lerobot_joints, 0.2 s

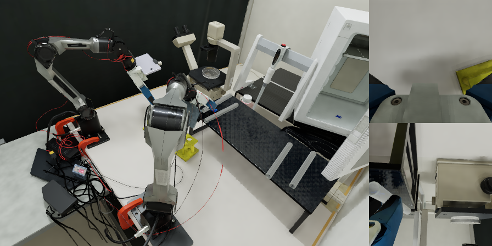R joints 43 91 -69 -38 40 19, 420 -61 166, 70 6 -71, -8 100 0, 17. L joints -14 69 -52 4 53 133, 287 223 103, 46 -14 -88, -19 -98 6, 142. Camera -196 -567 761, 51 54 -67, 77 -63 7
{"right_j1.pos": 43.0, "right_j2.pos": 90.8, "right_j3.pos": -68.7, "right_j4.pos": -38.4, "right_j5.pos": 39.6, "right_j6.pos": 19.5, "right_grip.pos": 12, "left_j1.pos": -13.9, "left_j2.pos": 69.2, "left_j3.pos": -52.2, "left_j4.pos": 4.1, "left_j5.pos": 52.9, "left_j6.pos": 132.5, "left_grip.pos": 100}

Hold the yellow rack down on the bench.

{"right_j1.pos": 43.0, "right_j2.pos": 90.2, "right_j3.pos": -70.1, "right_j4.pos": -37.3, "right_j5.pos": 41.3, "right_j6.pos": 18.3, "right_grip.pos": 0, "left_j1.pos": -13.9, "left_j2.pos": 69.2, "left_j3.pos": -52.2, "left_j4.pos": 4.1, "left_j5.pos": 52.9, "left_j6.pos": 132.5, "left_grip.pos": 100}
